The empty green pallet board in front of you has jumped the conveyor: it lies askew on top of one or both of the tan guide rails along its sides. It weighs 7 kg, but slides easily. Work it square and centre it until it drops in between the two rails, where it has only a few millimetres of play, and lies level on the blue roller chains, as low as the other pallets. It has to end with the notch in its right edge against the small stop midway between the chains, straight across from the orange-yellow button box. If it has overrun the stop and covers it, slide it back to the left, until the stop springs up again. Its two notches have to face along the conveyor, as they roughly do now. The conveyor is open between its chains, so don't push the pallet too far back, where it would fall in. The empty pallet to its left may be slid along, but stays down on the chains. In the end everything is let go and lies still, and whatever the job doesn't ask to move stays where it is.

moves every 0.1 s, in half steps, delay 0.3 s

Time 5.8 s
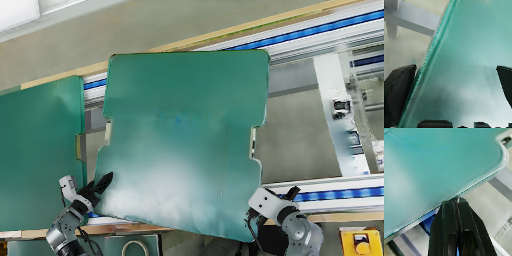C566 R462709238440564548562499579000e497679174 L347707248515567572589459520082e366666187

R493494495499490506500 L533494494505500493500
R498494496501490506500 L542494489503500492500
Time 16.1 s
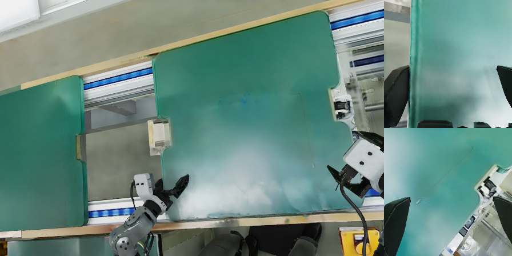C566 R509682258441563550565501576081e512651197 L405710247525569568593462505082e389684178

L530492501503508490500
L530492501503508490500
L530492501503508490500
L520492500503508490500
L510492499503508490500
L494482499503506490500
L480474498503504492500
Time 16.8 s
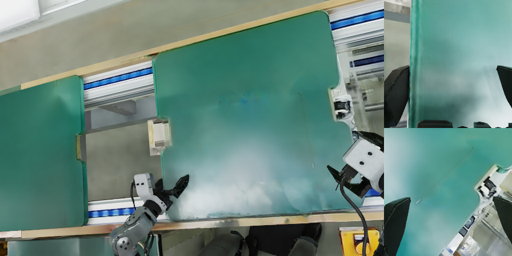C566 R509682258441563550565501576081e512651197 L405710247525569568593462505082e388684178

L466442498503502494500
L456420497
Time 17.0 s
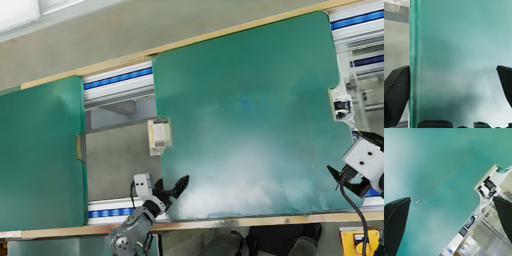C566 R509682258441563550565501576081e512651197 L405710246527568567592461502082e387683178

L458402495511498491500e440458499
L464398494520498484500e440450475
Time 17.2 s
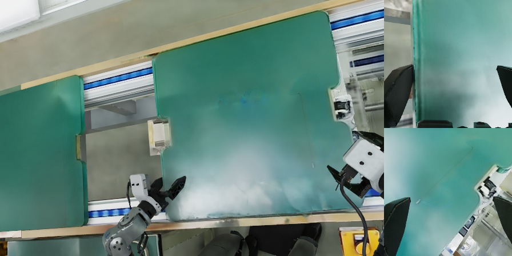C566 R509682258441563550565501576081e512651197 L403707246530567568591459500082e385682179

L464394500528496483500
L465386506533496480500
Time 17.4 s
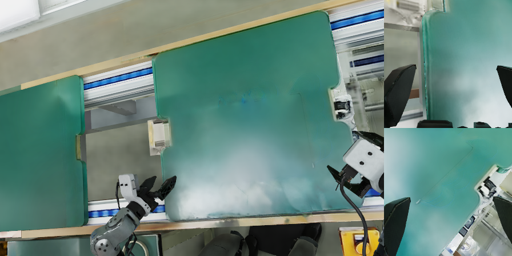C566 R509682258441563550565501576081e512651197 L399699246531566569591459498082e380680180

L471426503521496488500
L483464506511494493500
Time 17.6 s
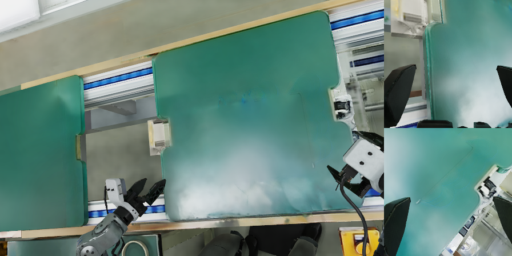C566 R509682258441563550565501576081e512651197 L396691245534561572589455496082e375675178

L493486507504494496500
L491496505
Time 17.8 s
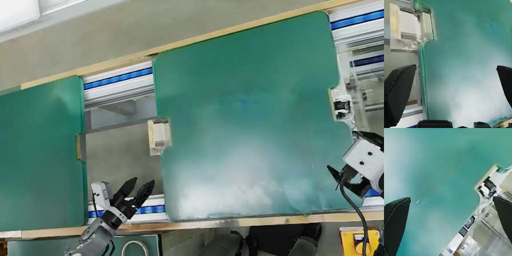C566 R509682258441563550565501576081e512651197 L394682245537553576587452491082e372671175

L492500503e502502500
L492500503e507512505
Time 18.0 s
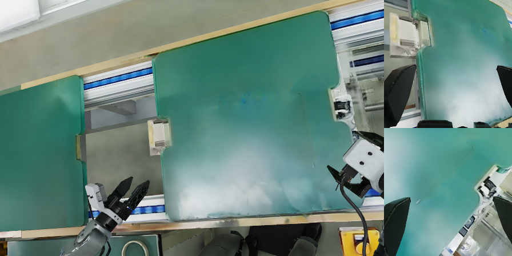C566 R509682258441563550565501576081e512651197 L393679245538549578586450490082e370669174

L490504501e506508503
L492504499
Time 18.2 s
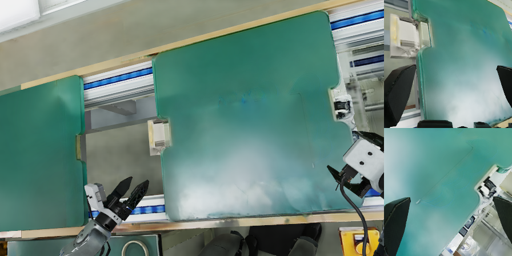C566 R509682258441563550565501576081e512651197 L393679245538549578586450490082e370668173

L496502500
hold
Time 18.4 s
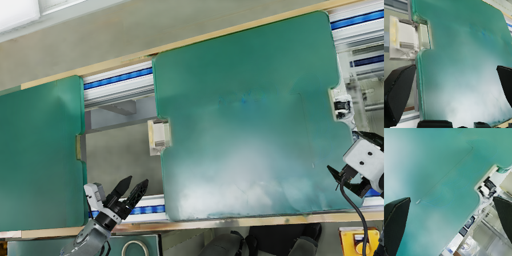C566 R509682258441563550565501576081e512651197 L393679246537549579586450491082e370668174

Le506508505
Le506508505
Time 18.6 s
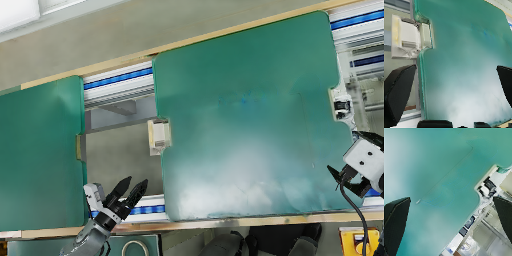C566 R509682258441563550565501576081e512651197 L392679246536549579586450492082e370668174

Le506508505
Le506508505
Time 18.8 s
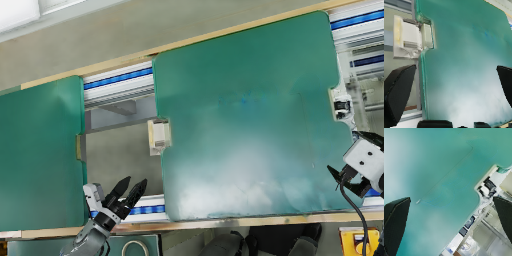C566 R509682258441563550565501576081e512651197 L392679246536549579586450492082e370668173

Le506508505
Le506508505
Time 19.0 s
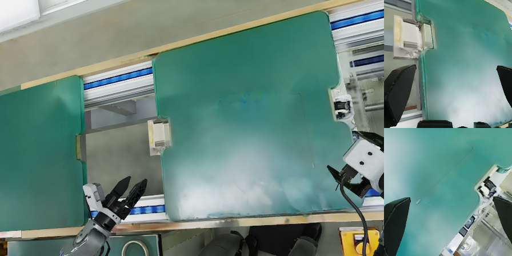C566 R509682258441563550565501576081e512651197 L392679246536549579586450492082e370668173

Le506508505
Le506508505
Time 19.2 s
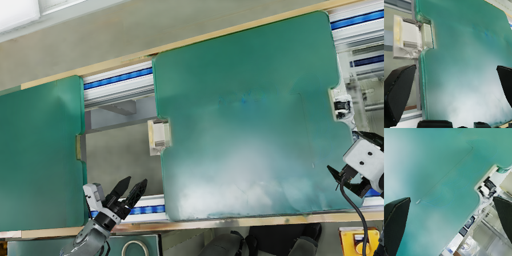C566 R509682258441563550565501576081e512651197 L392679246536549579586450492082e370668173

Le506508505
Le506508505
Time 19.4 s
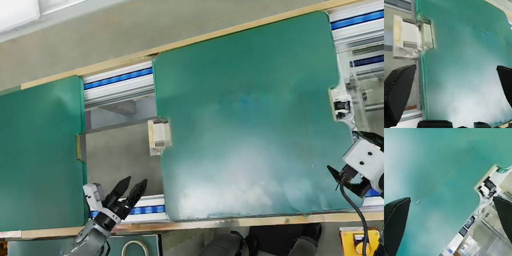C566 R509682258441563550565501576081e512651197 L392679246536549579586450492082e370668173

Le506508505
Le506508505
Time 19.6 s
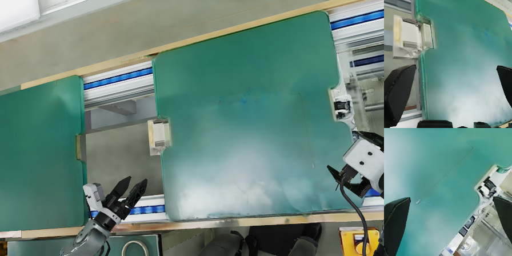C566 R509682258441563550565501576081e512651197 L392679246536549579586450492082e370668173

Le506508505
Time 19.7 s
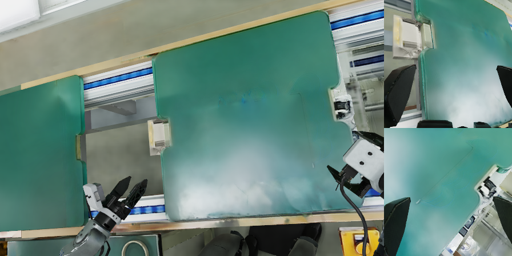C566 R509682258441563550565501576081e512651197 L392679246536549579586450492082e370668173

done
